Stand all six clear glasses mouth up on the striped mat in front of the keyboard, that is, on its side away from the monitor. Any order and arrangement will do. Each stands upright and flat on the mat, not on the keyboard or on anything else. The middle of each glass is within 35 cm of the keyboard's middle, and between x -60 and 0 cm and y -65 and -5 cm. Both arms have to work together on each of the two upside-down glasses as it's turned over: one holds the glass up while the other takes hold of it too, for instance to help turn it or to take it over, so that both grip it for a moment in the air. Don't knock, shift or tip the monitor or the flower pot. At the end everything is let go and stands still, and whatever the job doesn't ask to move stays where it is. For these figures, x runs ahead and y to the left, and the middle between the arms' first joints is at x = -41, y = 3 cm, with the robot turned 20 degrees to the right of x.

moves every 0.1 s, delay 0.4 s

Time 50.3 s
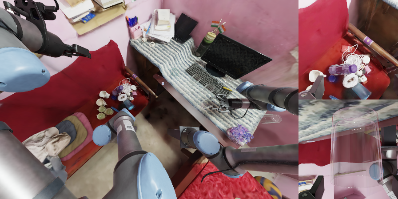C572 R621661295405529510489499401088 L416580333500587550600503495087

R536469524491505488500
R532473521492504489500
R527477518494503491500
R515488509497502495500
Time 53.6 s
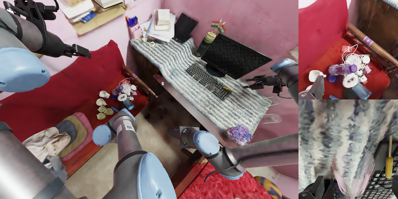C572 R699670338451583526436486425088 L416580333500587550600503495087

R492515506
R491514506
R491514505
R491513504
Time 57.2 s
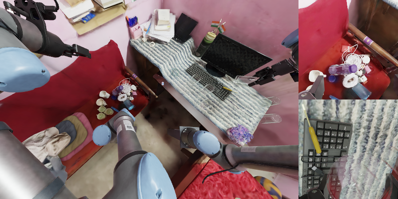C572 R667632321466593484443467425074 L416580333500587550600503495087

hold
hold
hold
hold
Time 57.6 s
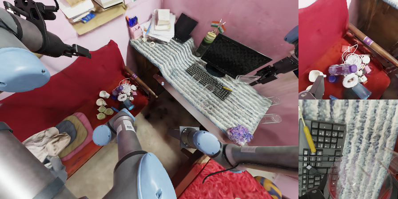C572 R666631320467593484442467425074 L416580333500587550600503495087

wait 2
R497503499498499499490
R490513496494497496490
R480526491489495491490
R472537486486492485490
R469543480484489480490
R470545476483486474490
R474544473484484470490
R479540473488482466490
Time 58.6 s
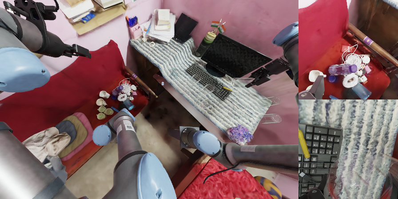C572 R658641316482593469443464426074 L416580333500587550600503495087

R486533475492481465490
R492526479497480465490
R497519486501480468490
R500513491504480472490
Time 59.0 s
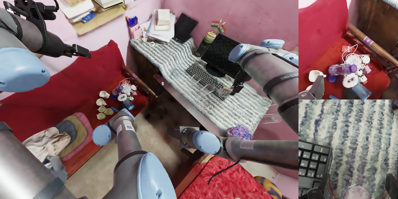C572 R650655308519586453446469422074 L416580333500587550600503495087

R501507496506482477490
R501503498506486482490
R500501500504491489490
R500501500501496495490
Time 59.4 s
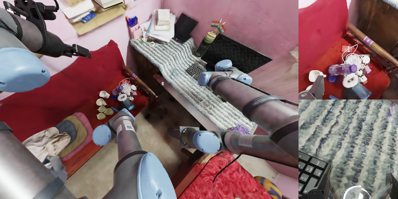C572 R648663301563568463459489410074 L416580333500587550600503495087

hold
hold
hold
hold
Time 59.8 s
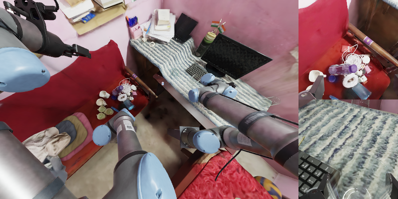C572 R648664301578558476471500404074 L416580333500587550600503495087

R500506500
R500511501
R500513500
R500511500
R500508500
R500506500
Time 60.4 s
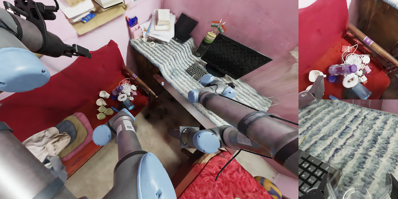C572 R648666301578558476471500404074 L416580333500587550600503495087

R500504500
R500503500
R500501500500500500514
R500500500500500500514
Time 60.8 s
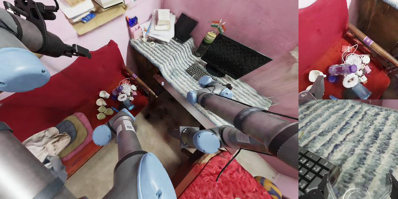C572 R648669301578558476471500404074 L416580333500587550600503495087

R500500500500500500514
R500500500500500500510
R495496501
R491492503
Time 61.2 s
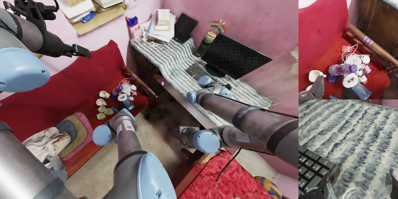C572 R648670301578558476471500404082 L416580333500587550600503495087

R480481507
R473474509501501501500
R469467506504506501500
R471465502507511501500
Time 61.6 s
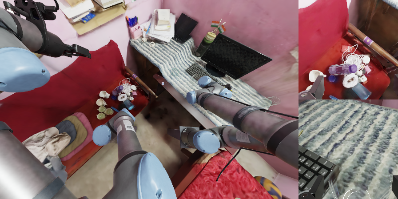C572 R646668301578558476471499404088 L416580333500587550600503495087

R477465497510516501500
R481467494510517502500
R485469492510518502500
R485469492510519502500
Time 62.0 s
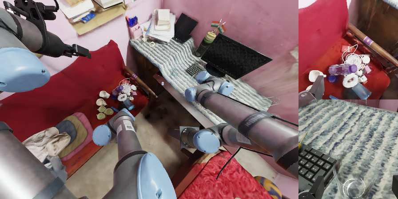C572 R637658303576559473465503407088 L416580333500587550600503495087

R485469493511519502500
R484469492511519502500
R486473493510516502500
R488476494508514501500
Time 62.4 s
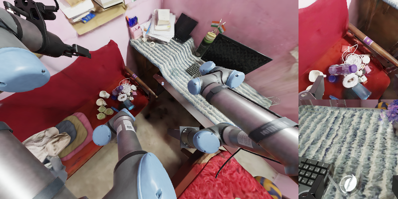C572 R631646300568564465445513418088 L416580333500587550600503495087

R493486497505508501500
R497493499502504500500
hold
hold
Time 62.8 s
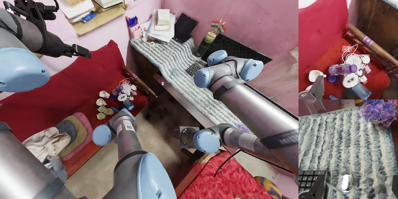C572 R626636298558571460428521433088 L416580333500587550600503495087

hold
hold
hold
hold
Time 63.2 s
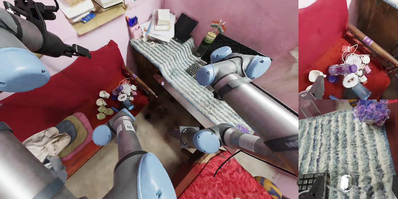C572 R625635298557571459426522436088 L416580333500587550600503495087

R500501501501501501500
R500502502503505501500
R501503504505512501500
R503504507508519500500
R506506510510525501500
R509508514512531501500
R512510518514536500500
R517512522515541499500
R523513525515545499500
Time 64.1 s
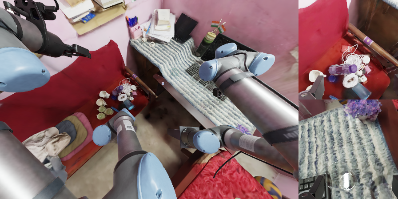C572 R627636300545577454412527460088 L416580333500587550600503495087

R531514528515549499500
R540515530515552499500
R550516530515554499500
R560517529514556499500
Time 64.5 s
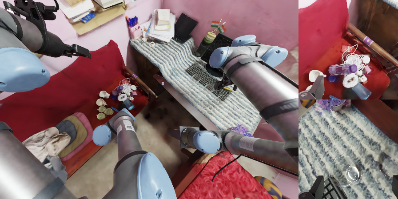C572 R632640307523584452405530507088 L416580333500587550600503495087

R569517526513557499500
R578517521512558500500
R586517514511557501500
R592517505510556502500
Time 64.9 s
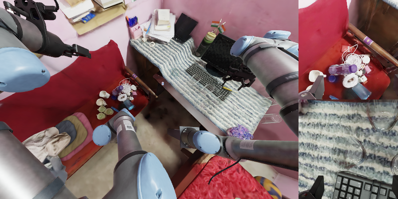C572 R649646318494593463433524571088 L416580333500587550600503495087

R597516496510554503500
R598515487510552504500
R597515478510549504500
R592514470509546505500
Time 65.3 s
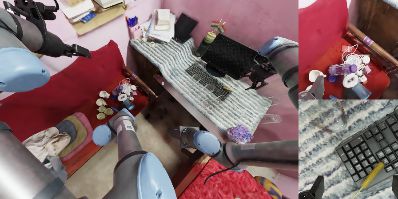C572 R680652324476596489499511599088 L416580333500587550600503495087

R586512464508542505500
R578511461508538505500
R569510460507533505500
R558508461507527505500
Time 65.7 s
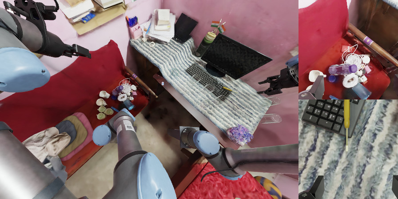C572 R716657317473595518559501581088 L416580333500587550600503495087

R546506466506521504500
R532505474504515502500
R519503484502510501500
R508502494501504501500
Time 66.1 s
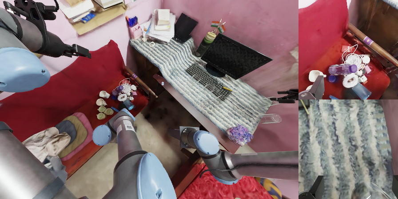C572 R744661301480590539589500545088 L416580333500587550600503495087

R502501499
hold
hold
hold
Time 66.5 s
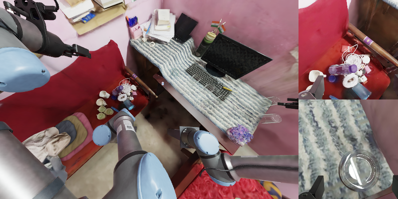C572 R751662295484588544594500534088 L416580333500587550600503495087

R500504502500500500495 L502500503500503501500
R500509504501500500495 L503500505501505502500
R500512506501500500495 L506500510501508503500
R498514507 L507499512501509504500
R498514507 L509501513501510504500
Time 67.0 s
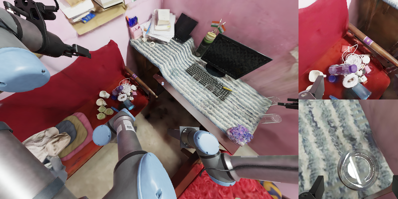C572 R751662296483588544594500535087 L416580334500587550600503494087

R497515507 L509499512502510504500
R497514507 L510500512502510504500
R496513507 L510501513501510504500
R497511506 L510501513501510504500
